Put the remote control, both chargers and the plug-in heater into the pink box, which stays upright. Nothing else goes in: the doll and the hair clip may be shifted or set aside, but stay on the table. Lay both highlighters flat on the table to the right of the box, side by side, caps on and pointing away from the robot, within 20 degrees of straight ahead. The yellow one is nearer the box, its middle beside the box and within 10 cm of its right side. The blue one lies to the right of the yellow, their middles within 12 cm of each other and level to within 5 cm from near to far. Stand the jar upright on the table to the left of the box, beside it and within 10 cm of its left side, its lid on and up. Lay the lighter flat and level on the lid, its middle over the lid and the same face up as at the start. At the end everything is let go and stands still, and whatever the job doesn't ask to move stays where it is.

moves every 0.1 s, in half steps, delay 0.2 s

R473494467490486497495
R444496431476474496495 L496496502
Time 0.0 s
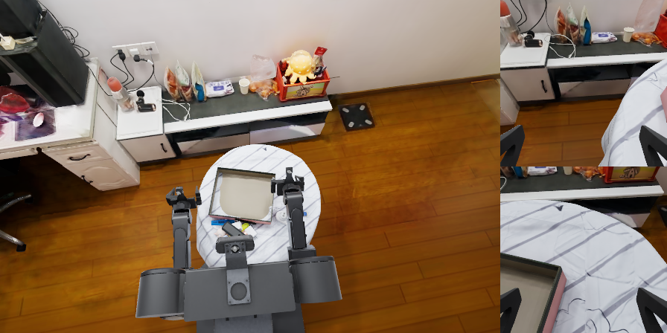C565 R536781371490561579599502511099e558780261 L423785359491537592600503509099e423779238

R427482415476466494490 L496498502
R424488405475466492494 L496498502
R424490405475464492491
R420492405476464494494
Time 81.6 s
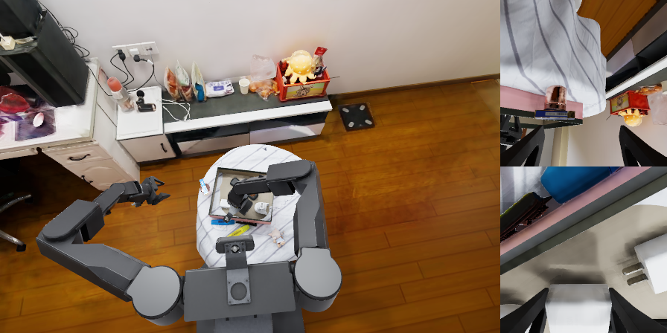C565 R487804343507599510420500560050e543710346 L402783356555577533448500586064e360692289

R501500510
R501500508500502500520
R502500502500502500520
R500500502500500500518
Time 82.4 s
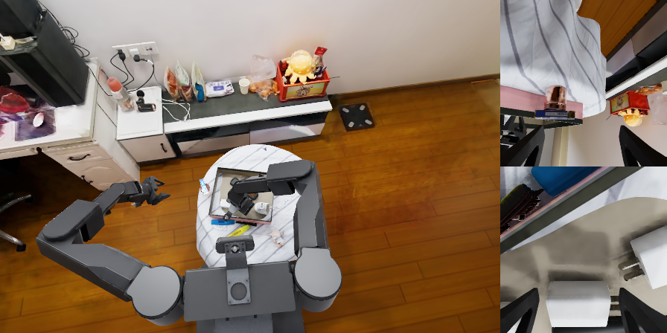C565 R487804344507599510420500561068e543709346 L402783356555577533448500586064e360692289

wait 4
R498478498
R496458496
R489430491
R489416489500500502500
R468426471507520507493
R446442455513538513493
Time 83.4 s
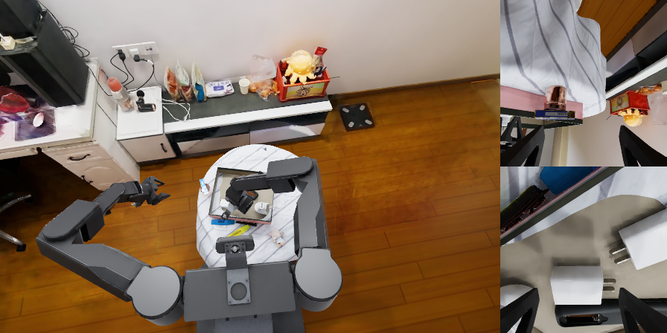C565 R486794343508599510421500561068e543705347 L402783356555577533448500586064e360692289

R430470428511540515488e480536494
R427494417509540515493
R420508405507540517488
R420504409509540517492e423552485
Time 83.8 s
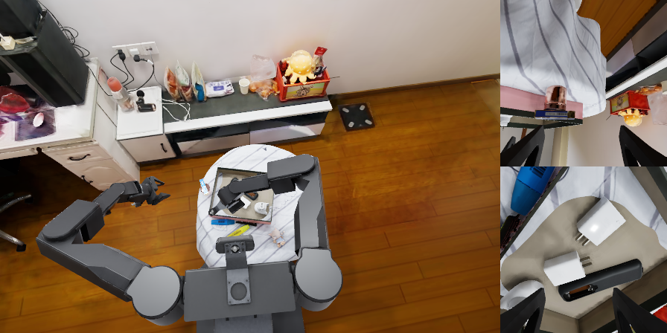C565 R475785340506597523449483584053e541705346 L402783356555577533448500586064e360692289

R421500417511542515488e409538482
R426500423513538511493
R432504428509534513490
R446514427503532508494e392496472
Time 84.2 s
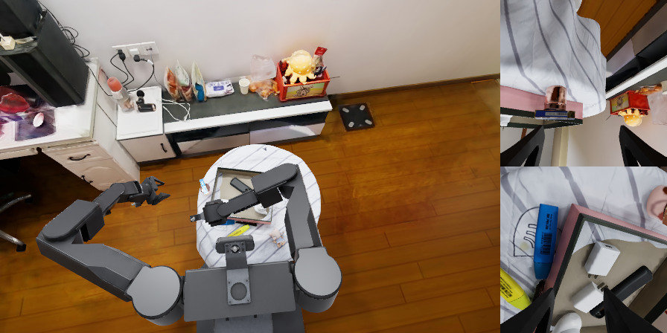C565 R459784329505594534485467593037e526714343 L402783356555577533448500586064e360692289

R469506459504514502500e423478485
R489496491506498499500
R507500509
R507500507
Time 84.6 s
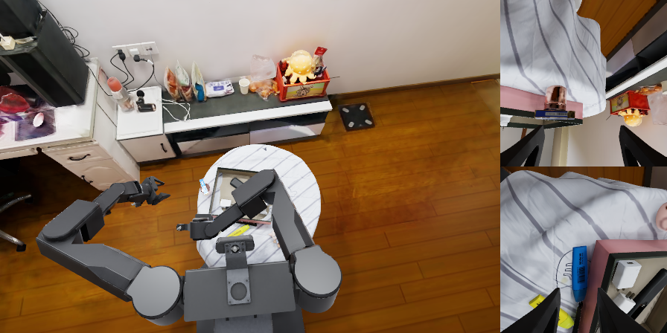C565 R452786318504594533498467594031e512716339 L402783356555577533448500586064e360692289

R506500505
R506500505
R506500505
R506502503
hold
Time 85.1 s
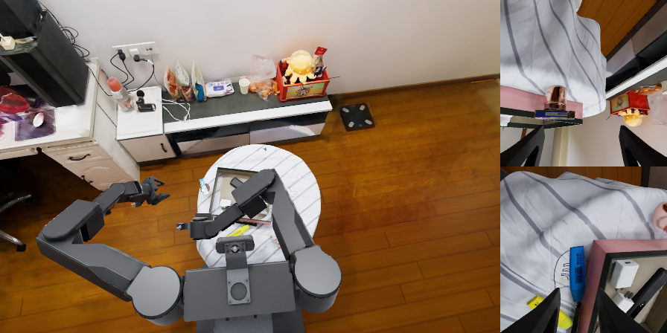C565 R452786318505594534499466594031e512716339 L402783356555577533448500586064e360692289

hold
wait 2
R504528504
R509556509500496500500
R513566513
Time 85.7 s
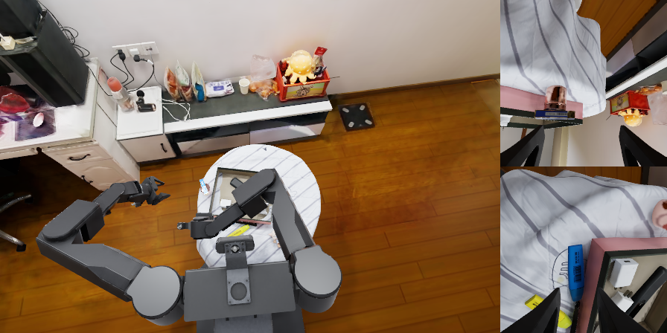C565 R452787319504594535498465594031e512717339 L402783356555577533448500586064e360692289

R515566507
R503548506
R503536506
R503532506
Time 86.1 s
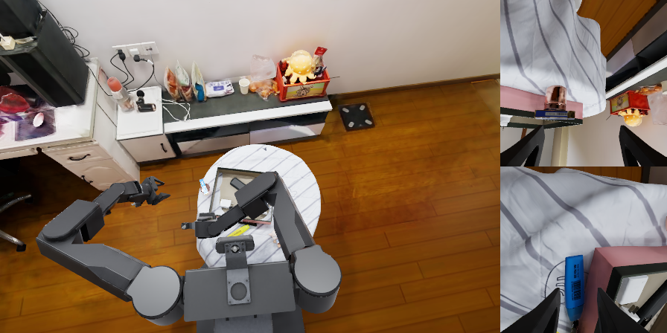C565 R454797322504593535496465594031e514720339 L402783356555577533448500586064e360692289

R504534504
R504536502
R504536502
R504534504
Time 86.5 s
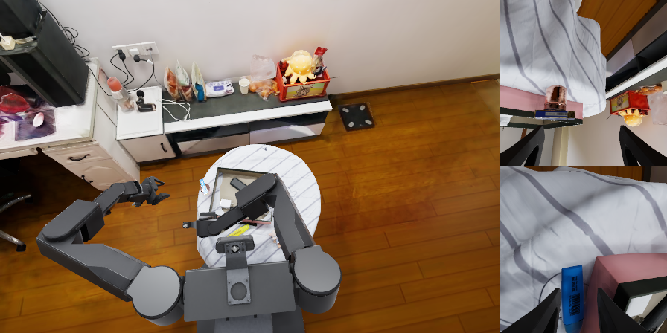C565 R454802324504593535497465594031e514723338 L402783356555577533448500586064e360692289

R504534504
R504524500e511528491
R504516496e511524493
R505512494496504500500
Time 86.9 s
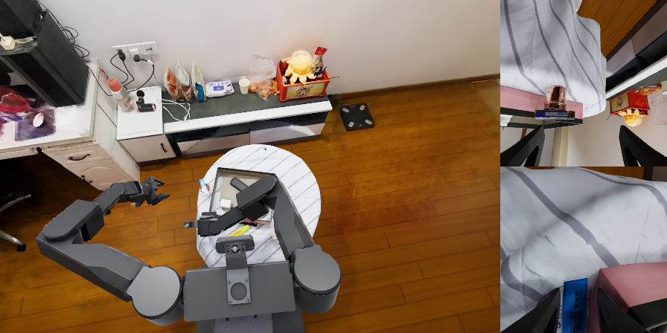C565 R454806325504593536495464593031e515725337 L402783356555577533448500586064e360692289

R498504496
R496502496
R496502496
R496502496
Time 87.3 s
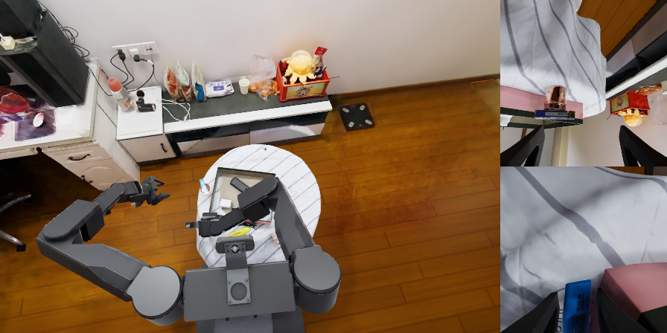C565 R455807325505593536496464593031e515727336 L402783356555577533448500586064e360692289

R498502496
R498502496
R498502496
R498500496
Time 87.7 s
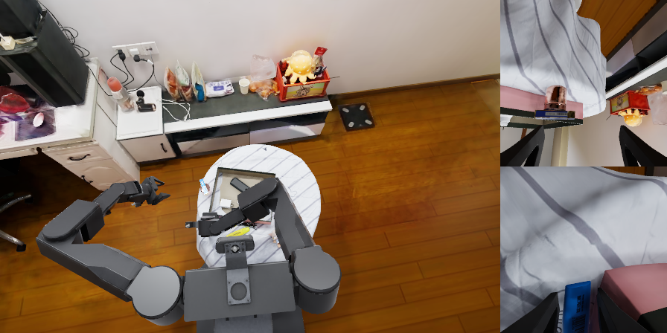C565 R455807325505593535497465594031e516727336 L402783356555577533448500586064e360692289

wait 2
R500500498498500500469
R500500498498500500469
R500500500500500500478
R500500500500500500478
R500500500500500500478
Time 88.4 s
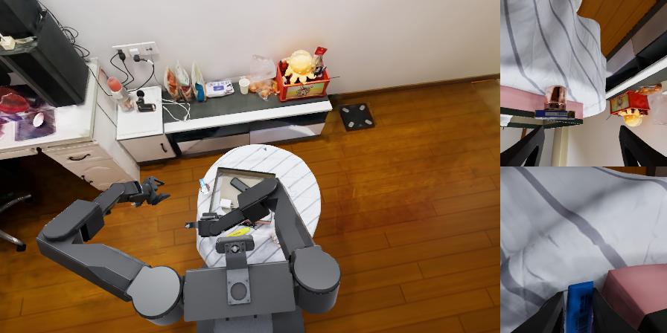C565 R455807325506594535497465594023e515727336 L402783356555577533448500586064e360692289

R495478488
R488456475
R479422466
R473396465500494504490
R474396480501494506490
R481414486501494506490
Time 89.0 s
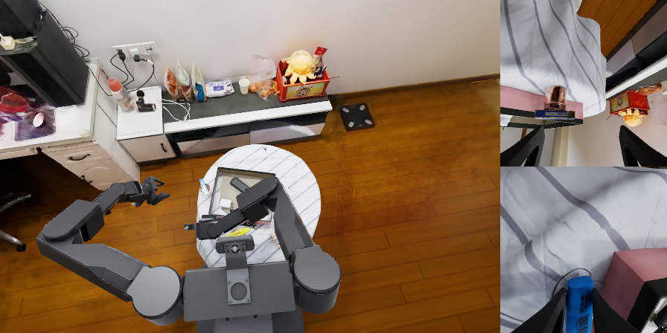C565 R454797320508594533499467594022e514724337 L402783356555577533448500586064e360692289

R491454489e483456509
R493476493e484468505
R494486501506494501490
R498494496
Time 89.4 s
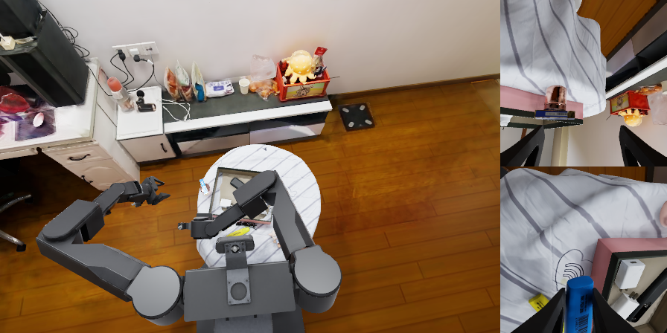C565 R452787319506594533499467594022e513717339 L402783356555577533448500586064e360692289

R498496496
R496494498
R498494500
R498496502
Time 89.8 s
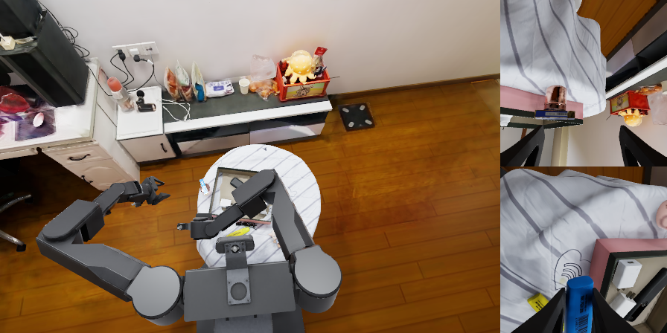C565 R452787318506594533498467594022e512716339 L402783356555577533448500586064e360692289

hold
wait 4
R539498509500484500490
R577496517500466500490
R626496531500456496490
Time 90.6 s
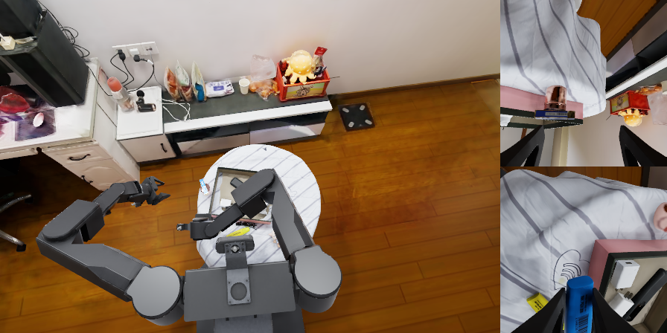C565 R452786317501594535492466594022e516713341 L402783356555577533448500586064e360692289

R643496539500452496490
R642492529498448498490
R642492527498448496490
R642496527500450496490e671456493
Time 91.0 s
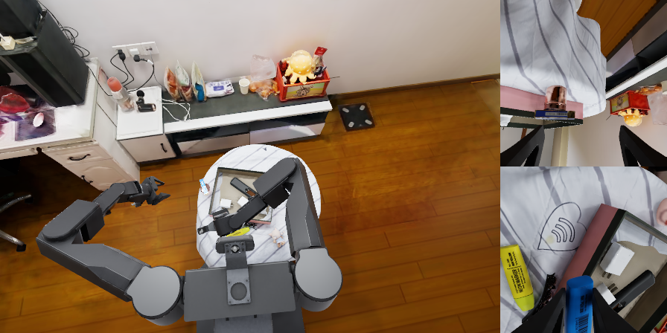C565 R475785323488593533458465583022e537704346 L402783356555577533448500586064e360692289

R640496526500450496490e683468476
R642502525494458499490
R634498526498454498490
R637492536502454496490e650452433
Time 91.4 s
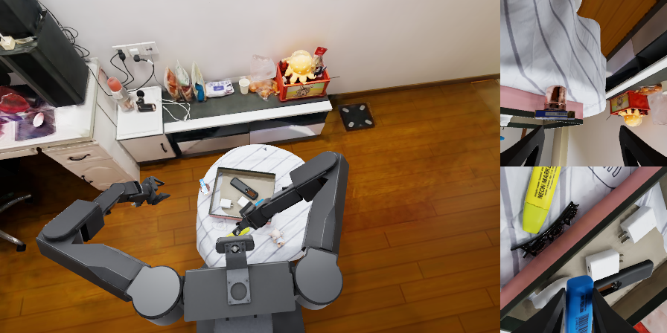C565 R501785327475594526427465559022e568693343 L402783356555577533448500586064e360692289

R640496532500456496490e658472414
R640502526498462500490
R634502528500458500490
R635504538500460496490e601482406
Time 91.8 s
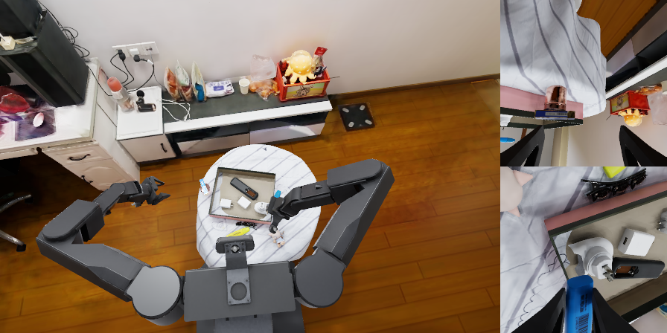C565 R528784332466593513409464518022e597684327 L402783356555577533448500586064e360692289

R641514541500464496490e597504402
R596544527500486498490
R557572515500502496490
R516582497
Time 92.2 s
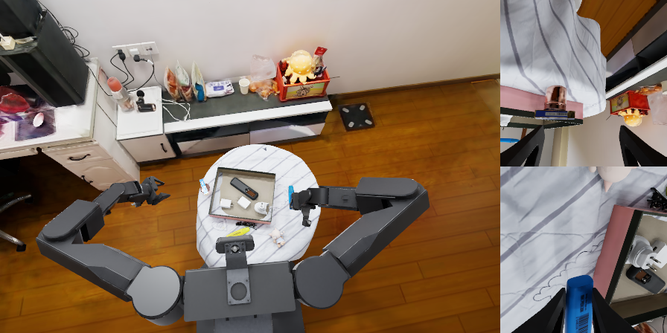C565 R548785339465593508407465495022e609683317 L402783356555577533448500586064e360692289

R512580497e498570504
R514572501e505572492
R508564501498508502490
R516550505500506498490
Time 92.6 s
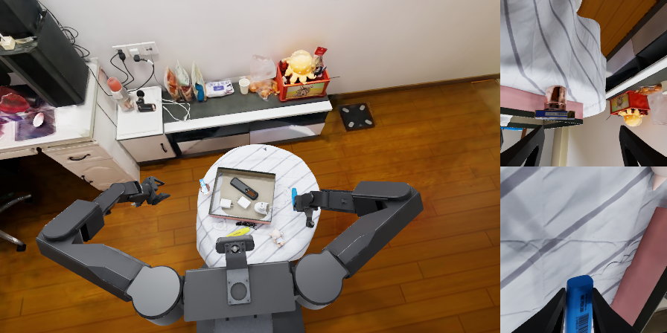C565 R548799338464593505407464493022e609692317 L402783356555577533448500586064e360692289

R511538511
R503522506e507530489
R508514499e512524483
R508506501
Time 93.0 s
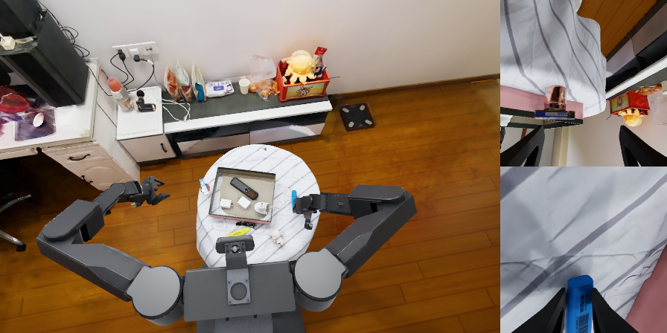C565 R549806339465594506406466493022e609698317 L402783356555577533448500586064e360692289

R518504502
R516504501
R516504501
R514502503500504498516
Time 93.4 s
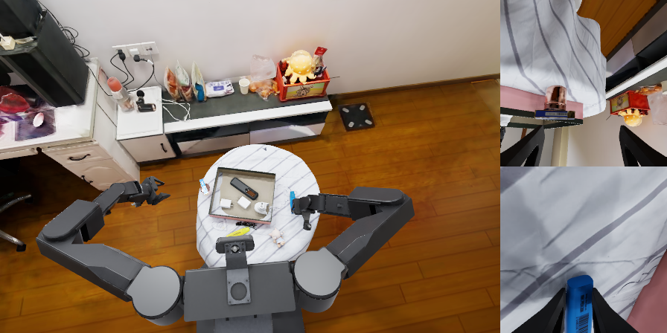C565 R548806338464593506407465494022e609701316 L402783356555577533448500586064e360692289

R508502503498502500516
R502502500498502500515
hold
R498502496
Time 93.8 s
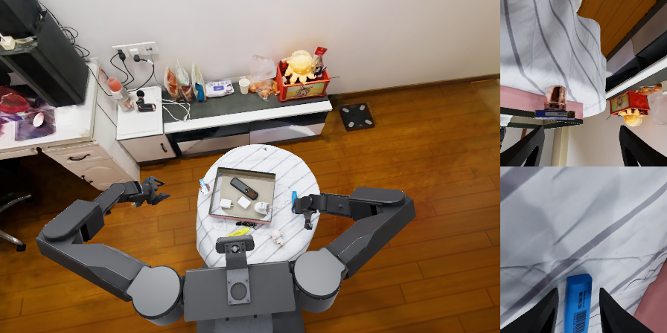C565 R550806339465594506406466495037e610701316 L402783356555577533448500586064e360692289

R498502496
R498502496
hold
hold
hold
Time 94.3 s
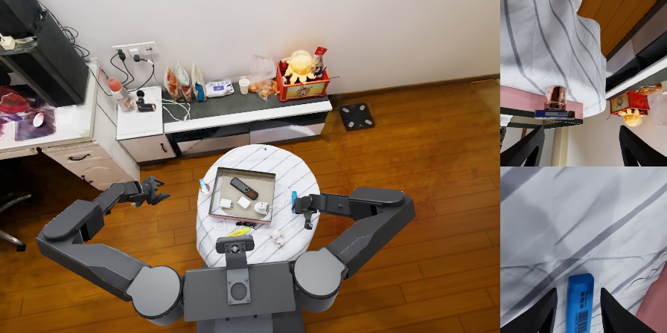C565 R551807338466594505406466496037e611699314 L402783356555577533448500586064e360692289

hold
R506480499
R512460497
R518434498
R518418506e545464444
R487410493502510500500e537472449
R457406482502524500500
